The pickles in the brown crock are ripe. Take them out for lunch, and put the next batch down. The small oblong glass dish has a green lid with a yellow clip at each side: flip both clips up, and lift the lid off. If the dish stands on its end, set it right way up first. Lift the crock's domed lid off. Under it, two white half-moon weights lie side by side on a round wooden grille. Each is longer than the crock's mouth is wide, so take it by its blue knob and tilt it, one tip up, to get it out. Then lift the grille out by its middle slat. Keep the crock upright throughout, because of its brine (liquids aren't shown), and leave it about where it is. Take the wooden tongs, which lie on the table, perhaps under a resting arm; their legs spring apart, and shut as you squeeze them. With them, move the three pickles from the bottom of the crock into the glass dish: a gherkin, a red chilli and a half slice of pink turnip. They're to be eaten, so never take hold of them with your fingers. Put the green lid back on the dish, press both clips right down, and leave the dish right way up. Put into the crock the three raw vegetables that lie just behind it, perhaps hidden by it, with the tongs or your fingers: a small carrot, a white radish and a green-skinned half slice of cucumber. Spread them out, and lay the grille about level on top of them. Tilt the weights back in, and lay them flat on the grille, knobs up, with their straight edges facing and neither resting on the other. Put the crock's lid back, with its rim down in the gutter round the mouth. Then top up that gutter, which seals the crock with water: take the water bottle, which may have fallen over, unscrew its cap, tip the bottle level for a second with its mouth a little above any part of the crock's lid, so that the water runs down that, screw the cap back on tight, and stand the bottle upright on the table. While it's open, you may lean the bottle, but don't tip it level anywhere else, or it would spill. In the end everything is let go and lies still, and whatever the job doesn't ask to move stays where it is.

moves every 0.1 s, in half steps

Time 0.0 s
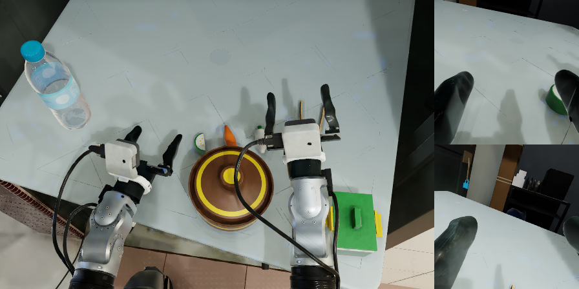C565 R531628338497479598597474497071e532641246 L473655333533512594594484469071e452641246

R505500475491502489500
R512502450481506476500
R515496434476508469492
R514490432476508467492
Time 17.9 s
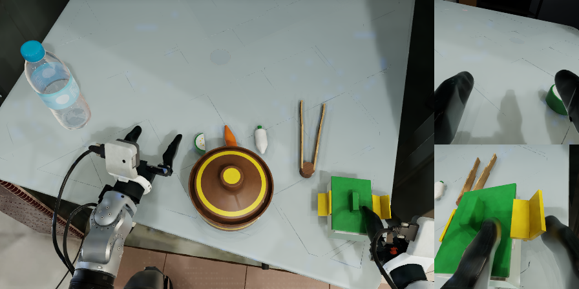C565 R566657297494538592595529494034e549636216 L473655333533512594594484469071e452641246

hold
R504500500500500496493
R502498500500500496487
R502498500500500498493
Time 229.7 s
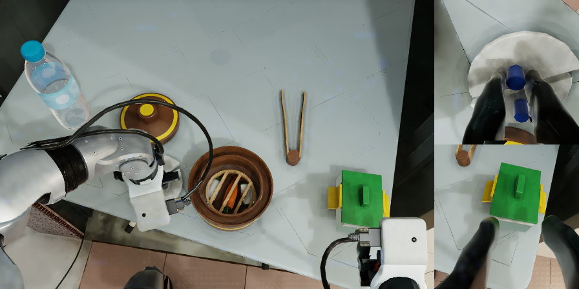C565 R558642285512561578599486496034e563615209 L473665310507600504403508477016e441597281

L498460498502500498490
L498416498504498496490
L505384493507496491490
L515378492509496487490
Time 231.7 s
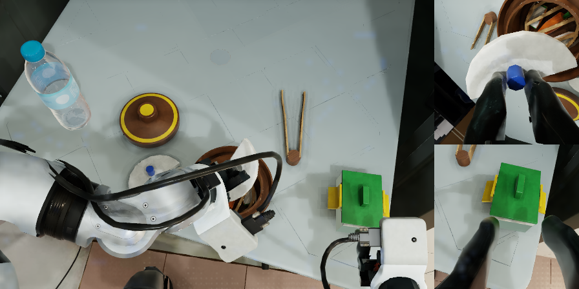C565 R558642285512561578599486496034e563615209 L505628302538579548424556468015e446584282

L509504505511494489490
L507508505513494488490
L506510503517494488490
L506508501517494486490
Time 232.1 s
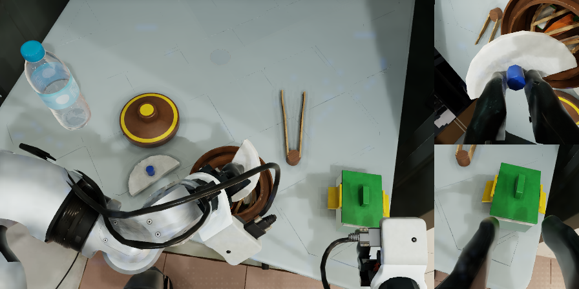C565 R558642285512561578599486496034e563615209 L506630302540573555428562469015e448587283

L504506504515494488490
L502500504509496491490
L504496504506500495490
L502494502
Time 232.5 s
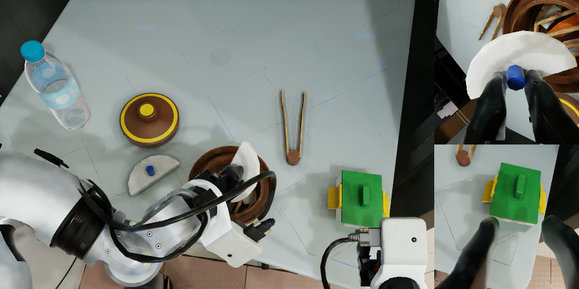C565 R558642285512561578599486496034e563615209 L506631303541570559432566469015e449589283

L504494502
L504494502
L504496502
L504496500
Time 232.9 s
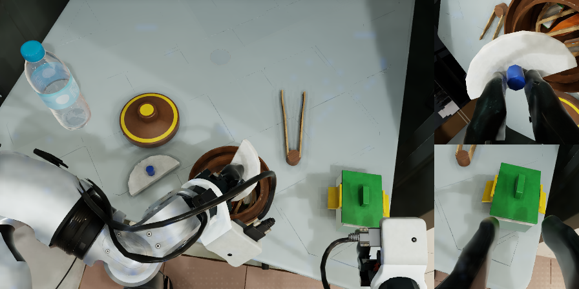C565 R558642285512561578599486496034e563615209 L506631303542569559432567470015e449589283

hold
hold
hold
L500518498496502502490
L502538496493506505490
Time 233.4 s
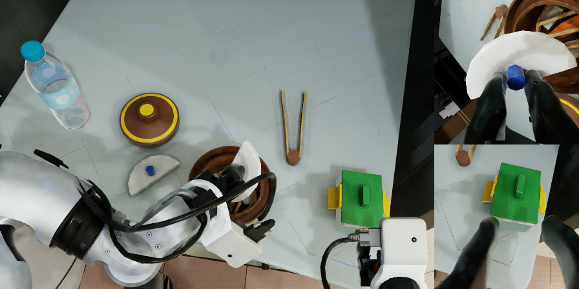C565 R558642285512561578599486496034e563615209 L506632302542570558431566470015e449590283

L502550496493506505490
L502552498496502504490
L502550498493500507490
L502550498491500509490
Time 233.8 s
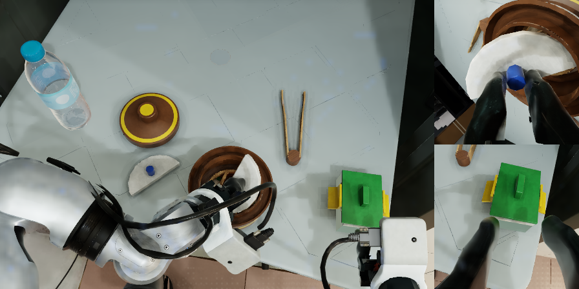C565 R558642285512561578599486496034e563615209 L507641301541574554429563469015e450595284

L500546500483498512490
L500546498476500517490
L500538498470498520490
L502530498470500520490
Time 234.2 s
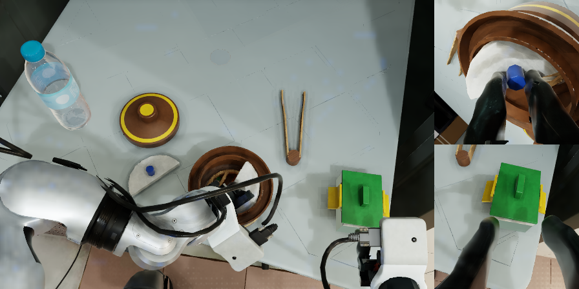C565 R558642285512561578599486496034e563615209 L507648301534584544423551461015e452596284

L504520500470500520490
L504516500472500519490
L504514500472498519490
L504514500472498519490
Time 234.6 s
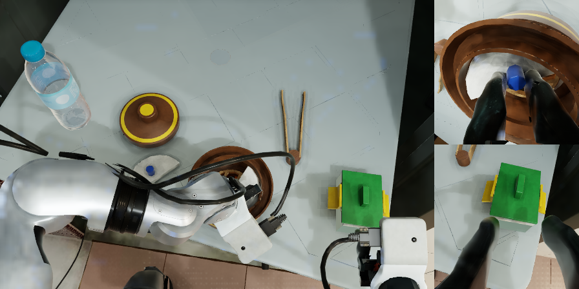C565 R558642285512561578599486496034e563615209 L508652301523593529418535454015e456595284

L504512502470498520490
L504512504470498518490
L504506504479498512490
L504504504481498512490
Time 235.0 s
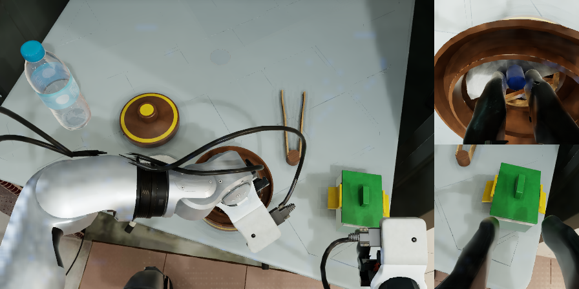C565 R558642285512561578599486496034e563615209 L509654302513598516415519450015e462596283

L504504502479498512490
L504502502483498510490
L500504504485498508490
L500506502485498508490
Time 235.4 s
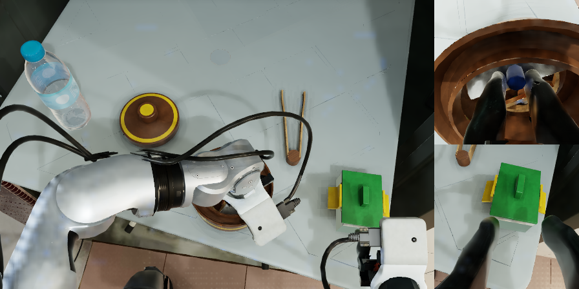C565 R558642285512561578599486496034e563615209 L510656302506600507414509449015e466597283

L500504502489498505514
L498500500492498503505
hold
L499500494
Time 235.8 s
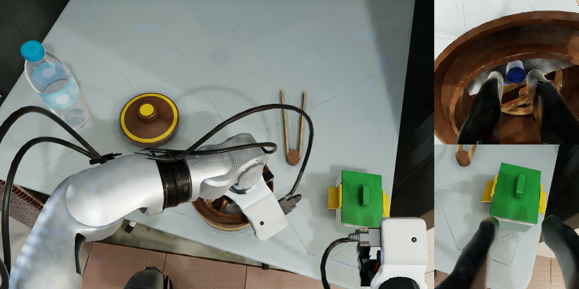C565 R558642285512561578599486496034e563615209 L510656303505600505414507449020e468598282

L501500494
L502498496
hold
hold
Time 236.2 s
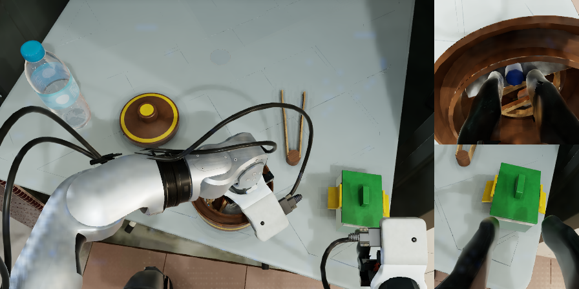C565 R558642285512561578599486496034e563615209 L510656302505600503415506448020e468598282

hold
hold
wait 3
L500464498
L500426498
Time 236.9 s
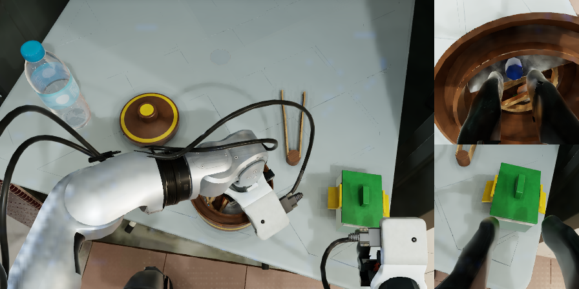C565 R558642285512561578599486496034e563615209 L509653303504600503414505449020e467595282

L482414504502502500500
L463424508502506502500
L442458517502512502500
L434482522504518504500
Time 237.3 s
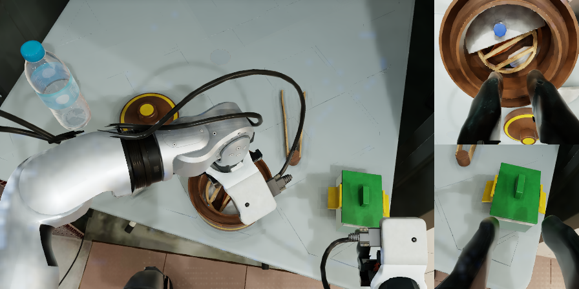C565 R558642285512561578599486496034e563615209 L502641306503600505413506451020e460588283

L428498524504520504500
L425504527507520505506
L425504529507520505506e449488494
L425504529509520505500e453486491
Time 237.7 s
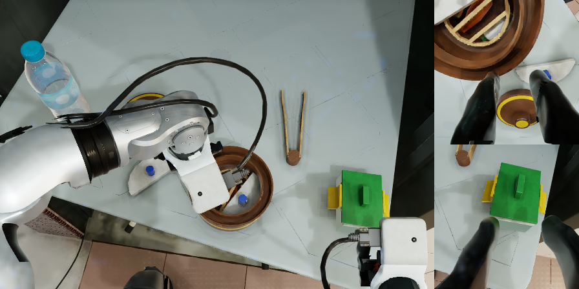C565 R558642285512561578599486496034e563615209 L488640311502600509408505461025e450586283

L427518529507520505500
L431530528507518505500
L436538525507516505500
L454526519504510504500
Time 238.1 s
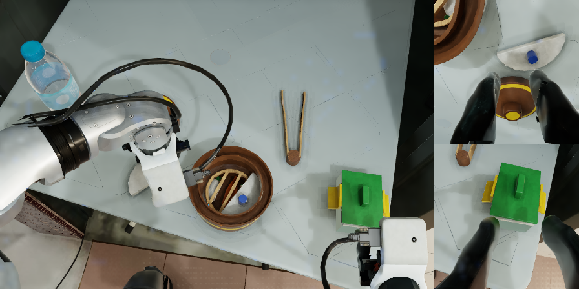C565 R558642285512561578599486496034e563615209 L478644315500599512405504470025e445587282

L465528514504508502500
L473530511502506502500
L471532511
L475526511502502502500
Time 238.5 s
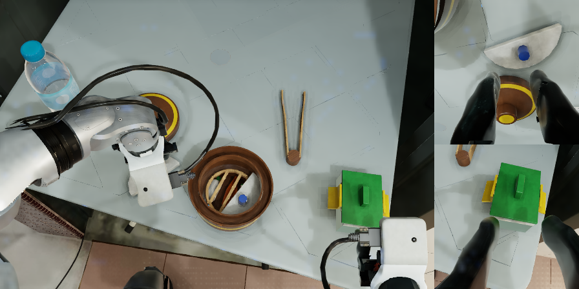C565 R558642285512561578599486496034e563615209 L473649317500599514403504474025e443589282

L481524508
L485520506502504502500
L485518506
L486518504
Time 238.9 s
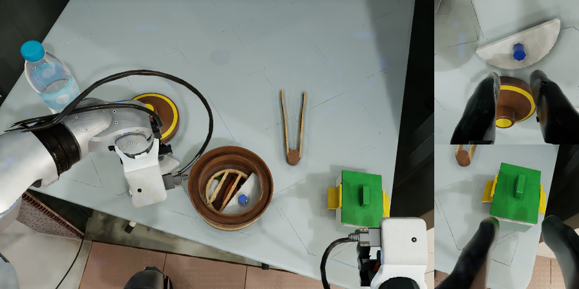C565 R558642285512561578599486496034e563615209 L471652318500599515403503476025e442590282

L486518504
L486518504502502502500
L490512503
L492508501
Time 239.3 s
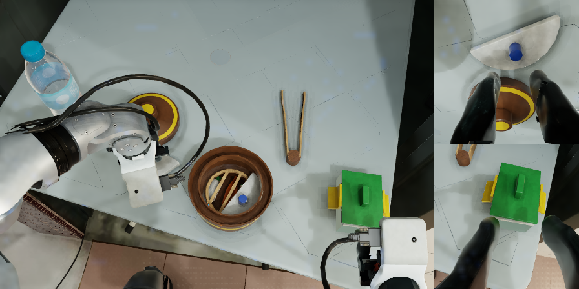C565 R558642285512561578599486496034e563615209 L469654319500599516403503477025e442591282

L494504499
L496504498
L494504499
L494504501
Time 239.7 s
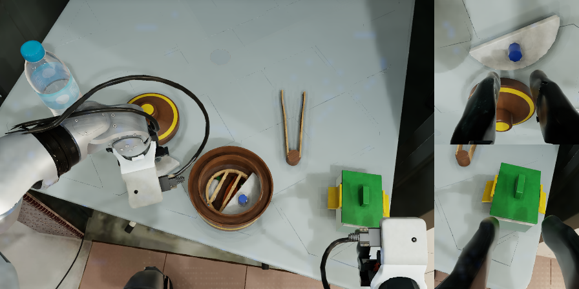C565 R558642285512561578599486496034e563615209 L469654319500599516403503477025e442591282

L496504500
hold
hold
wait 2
L500518500
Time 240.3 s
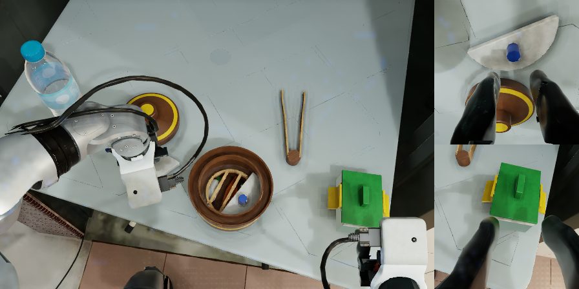C565 R558642285512561578599486496034e563615209 L469655319499599516403503477025e442592282

L500532500500498500500
L500534500
L502528502
L502522504
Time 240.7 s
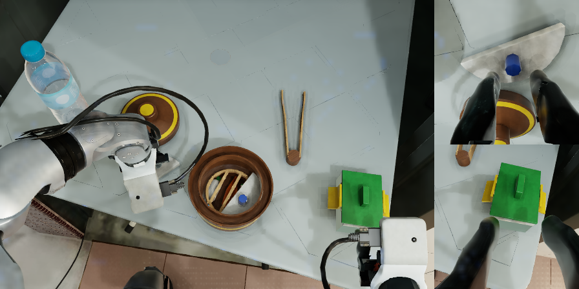C565 R558642285512561578599486496034e563615209 L469661318499599515403503476025e443595282

L502520502
L500518502
L500518502
L502512502
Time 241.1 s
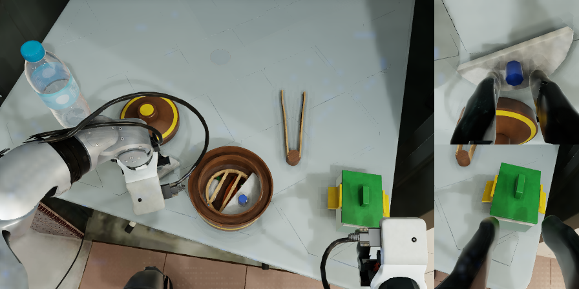C565 R558642285512561578599486496034e563615209 L469664319499599516403503476025e444597282

L502510500
L502512498
L502510500498500500475
L502506502500500500475
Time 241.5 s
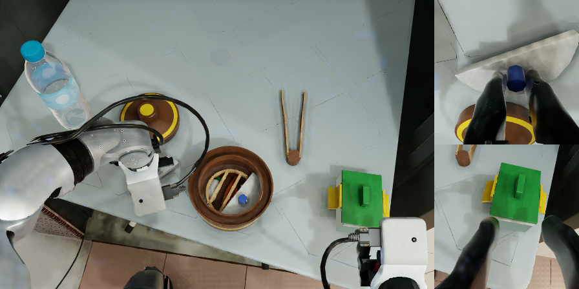C565 R558642285512561578599486496034e563615209 L469665319499599516403503476015e445598282

L500502500500500500486
L502502498500502500486
L502502498500502500486
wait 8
L507456495502498498490
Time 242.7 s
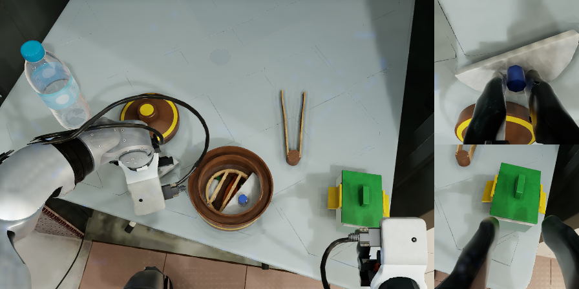C565 R558642285512561578599486496034e563615209 L468665319499599516403503476015e444597282

L515410492505498493490
L531376486509494487490
L548372480512494483490
L557378473518492478490
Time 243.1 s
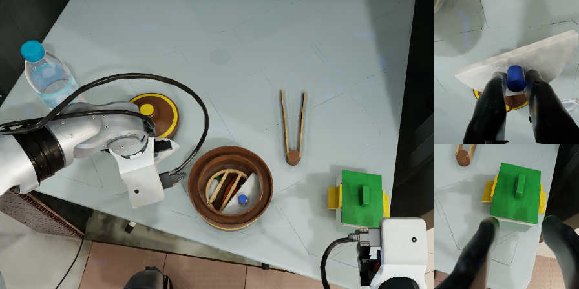C565 R558642285512561578599486496034e563615209 L472645318504597523404510473015e438587280

L563382471521490475490
L569416470525488471490
L573450469527486469490
L575476471529484469490
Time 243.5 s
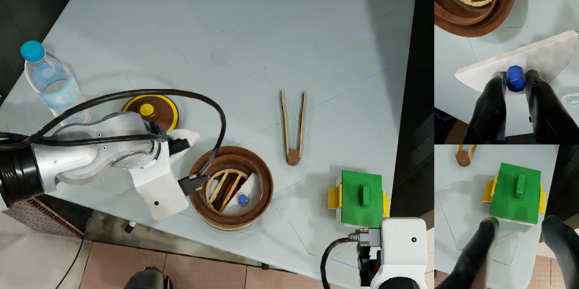C565 R558642285512561578599486496034e563615209 L482632313516591537410529468015e435581277

L574482475533482468490e516524514
L547488489524488477490e512524513
L543486491524490477490
L543482493524490479490
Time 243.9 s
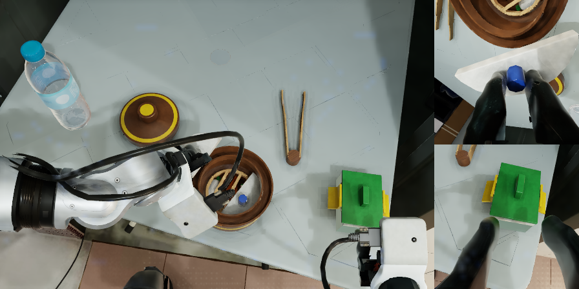C565 R558642285512561578599486496034e563615209 L491632309524583551417545466015e437585279

L545488489524490479490
L526490495517492486490
L520490496515492488490
L521492494513494488490
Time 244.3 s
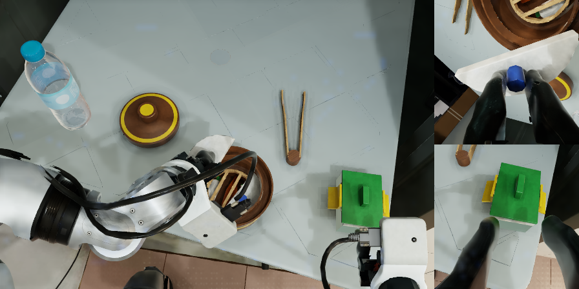C565 R558642285512561578599486496034e563615209 L496632308527576559423554466015e443587282

L525492491513496488490
L520490498513496488490
L520492496511496489490
L520490496511498489490
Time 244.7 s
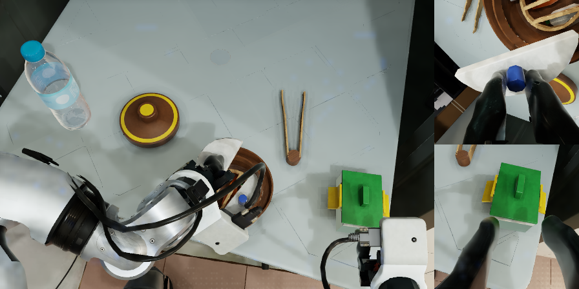C565 R558642285512561578599486496034e563615209 L499632307529571564427559466015e447589283

L521492494511498489490
L516492496509498491490
L512492499505500493490
L506490501
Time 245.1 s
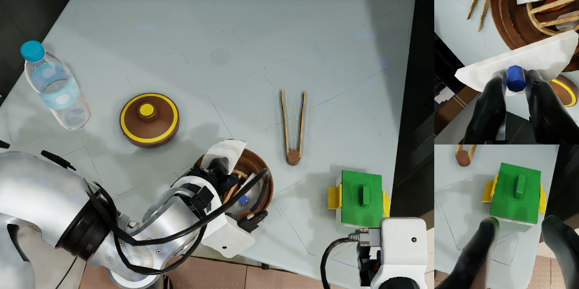C565 R558642285512561578599486496034e563615209 L500632306529569566429562467015e450590283

L508490499
L508490499
L506490499
L506492499
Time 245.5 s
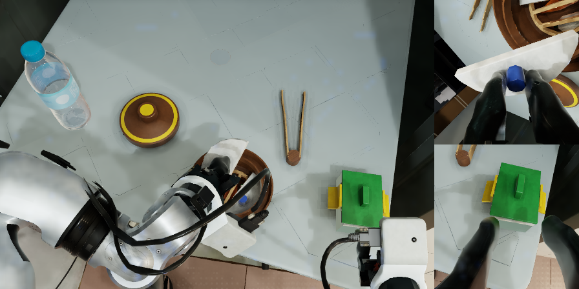C565 R558642285512561578599486496034e563615209 L501631306530568567429563467015e450590283

L504496500
hold
hold
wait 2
L502518498
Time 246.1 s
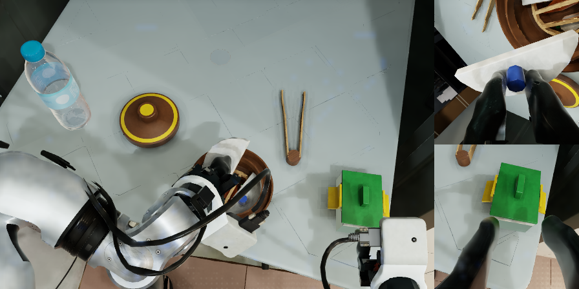C565 R558642285512561578599486496034e563615209 L502631306531567567430564469015e450590283

L502536496496500500490
L498552498494498503490
L494554503496498504490
L492554503495498507490
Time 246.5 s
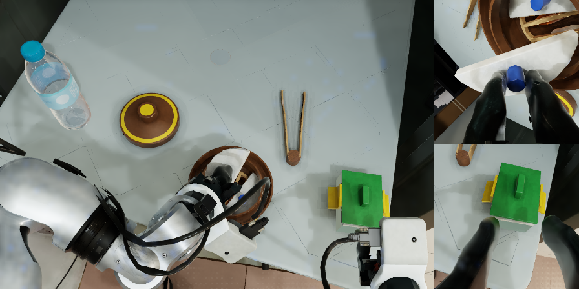C565 R558642285512561578599486496034e563615209 L502639305531570565429562467015e451595284

L490552503491500509490
L492550503482500514490
L494548501474500519490
L494540501470498520490
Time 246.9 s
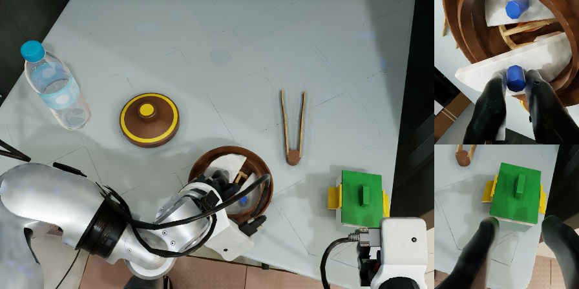C565 R558642285512561578599486496034e563615209 L501646307525578558425553461015e451598284

L496534498470498520490
L498528498470500520490
L498522500470500520490
L498518500470500520490
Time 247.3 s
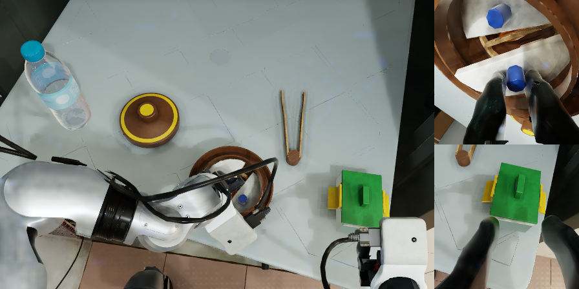C565 R558642285512561578599486496034e563615209 L500651307516588544419537454015e453597284

L498516500468498520490
L500516502470498520490
L498516504470498520490
L498510502480498514490
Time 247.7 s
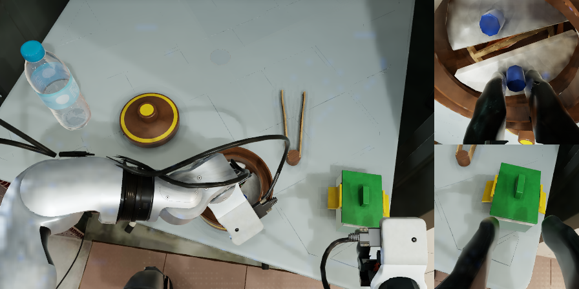C565 R558642285512561578599486496034e563615209 L501653307506595531416521450015e457596284

L498510502479498512490
L500512500476498515490
L500508502481498512490
L496506502485496510490
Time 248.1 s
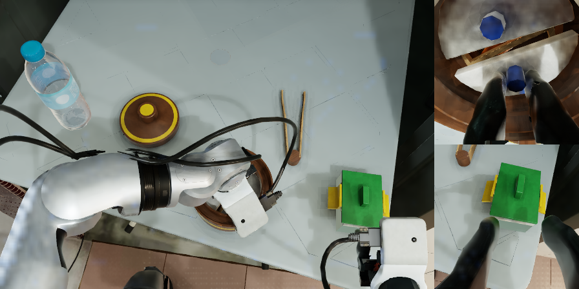C565 R558642285512561578599486496034e563615209 L501655308498598520415508448015e462597283

L496508500485496510490
L498508498487498508514
L496502500492498503505
hold
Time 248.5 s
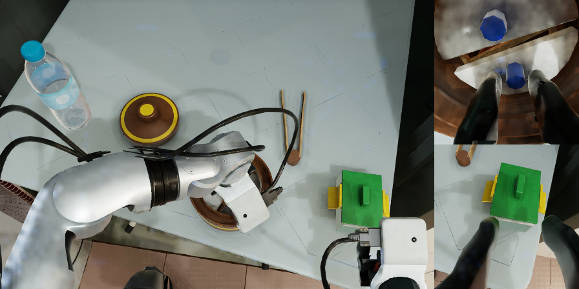C565 R558642285512561578599486496034e563615209 L501656309495599515415503447021e465598283

L500500496
hold
hold
hold
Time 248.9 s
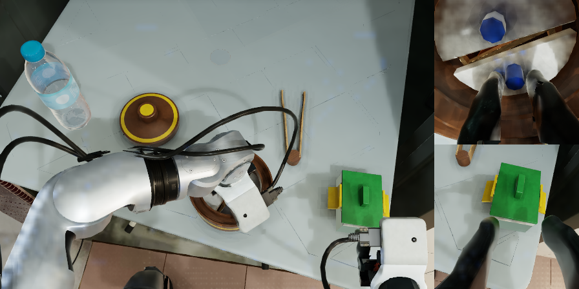C565 R558642285512561578599486496034e563615209 L501656308495599514415503447020e465598283

hold
hold
hold
hold
L500460498
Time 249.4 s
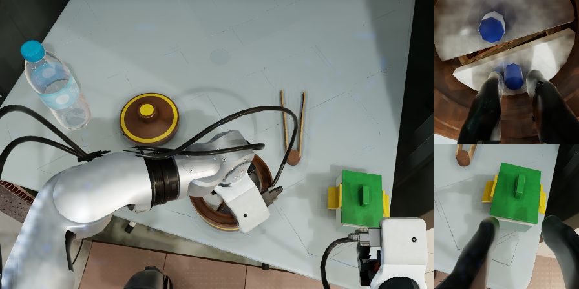C565 R558642285512561578599486496034e563615209 L501656309494599514415502447020e464597283

L500422498
L496410500499492494500
L492422503499482488500
L485450510500472482505
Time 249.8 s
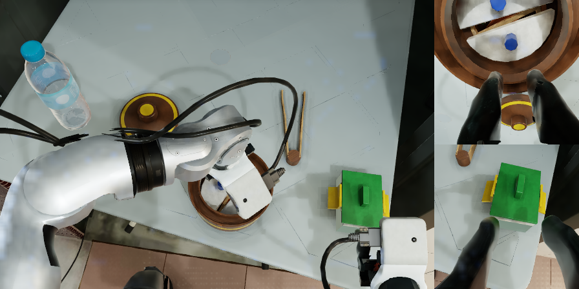C565 R558642285512561578599486496034e563615209 L500643310495599514418504443020e461589283

L483470514501466478505
L482482516501462474507e462486500
L480486518501460474500e462488498
L478488519501460476505
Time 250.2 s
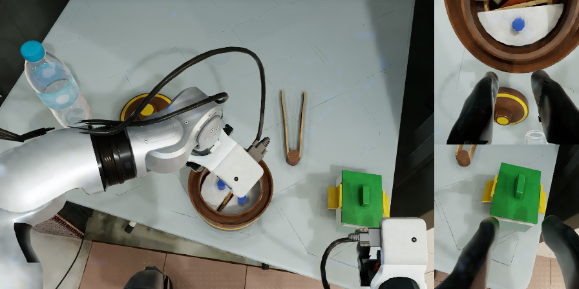C565 R558642285512561578599486496034e563615209 L495638313507599516436516425029e454587283

L478490521503460475500
L480490520503460473506
L480490520503460473500
L480490520503460473506
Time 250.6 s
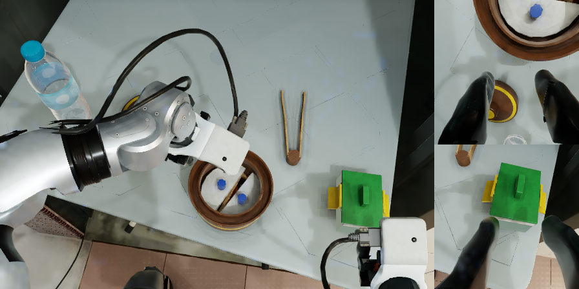C565 R558642285512561578599486496034e563615209 L491636317516597520459525412036e448588283

L478490523503460473500
L478492523503460473505
L479492525503460473500
L478492523505460475505
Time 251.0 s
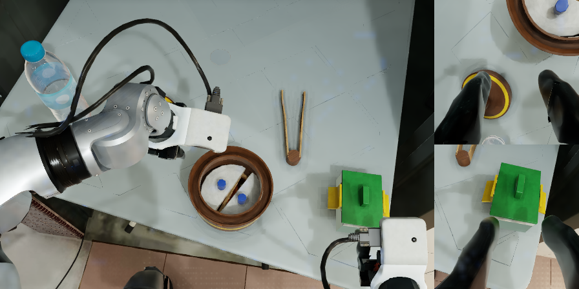C565 R558642285512561578599486496034e563615209 L487636321525593527486531406042e443590282

L479492525505460475500
L479492525505460473505
L477494525505460473500
L475492525505460473500
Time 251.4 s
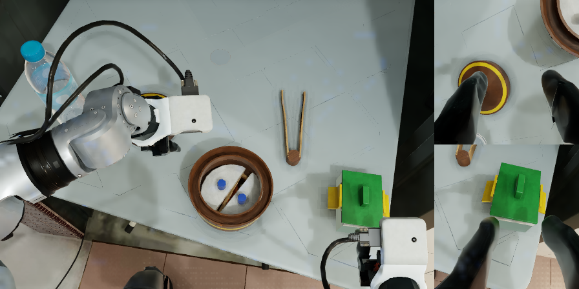C565 R558642285512561578599486496034e563615209 L483636325530589535514532406047e439595281

L475490525505460475500
L475492527505460475500
L475492527505460475500
L475496525505460475505
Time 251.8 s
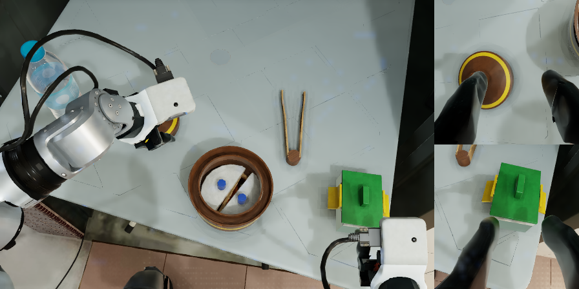C565 R558642285512561578599486496034e563615209 L478636329533584544540530413048e436600279

L475498525505460473505
L475502525505460473500
L475504527505460475500
L473508527505460475500
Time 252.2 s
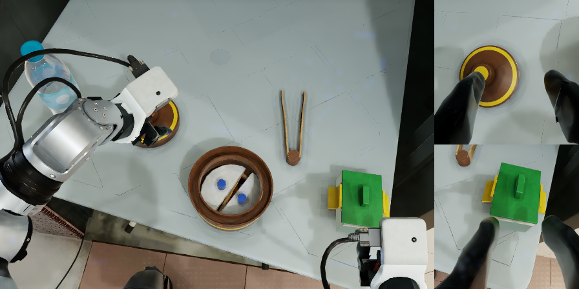C565 R558642285512561578599486496034e563615209 L475638333533578553564523426052e436608277

L471512527505458475500
L469516528505458475500
L469518526505458477500
L469520524506462479500
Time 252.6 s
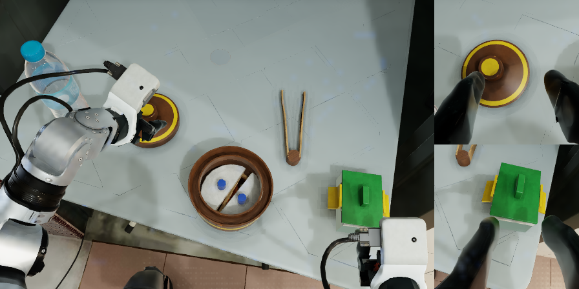C565 R558642285512561578599486496034e563615209 L470643336529573562582513445052e437616275

L474516523506468481500
L478512521506474485500
L485506514505484491500
L485506510505486493500
